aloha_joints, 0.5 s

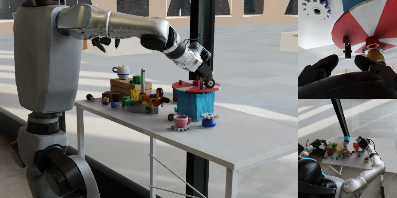R joints -72 -61 98 26 -43 11 -44, 421 -206 147, 66 -19 -73, 34 94 6, 30, tips -26 59 125, -25 96 118, -53 38 50. L joints -31 72 -24 -4 -11 3 -13, 327 167 209, -6 -60 -80, 85 -45 27, 37, tips 23 60 122, 25 102 125, 50 39 48. Camera -589 -1060 372, 65 72 -22, 74 -67 1
[-0.534, 1.262, -0.415, -0.075, -0.184, 0.061, -0.232, 0.39, 0.023, 0.060, 0.122, 0.025, 0.102, 0.125, 0.050, 0.039, 0.048, -1.252, -1.057, 1.717, 0.458, -0.759, 0.196, -0.767, 0.32, -0.026, 0.059, 0.125, -0.025, 0.096, 0.118, -0.053, 0.038, 0.050]

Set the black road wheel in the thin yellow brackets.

[-0.534, 1.262, -0.415, -0.075, -0.184, 0.061, -0.232, 0.45, 0.022, 0.060, 0.122, 0.025, 0.101, 0.125, 0.050, 0.039, 0.048, -1.229, -0.970, 1.719, 0.621, -0.743, 0.153, -0.829, 0.38, -0.026, 0.060, 0.125, -0.025, 0.096, 0.118, -0.053, 0.038, 0.050]
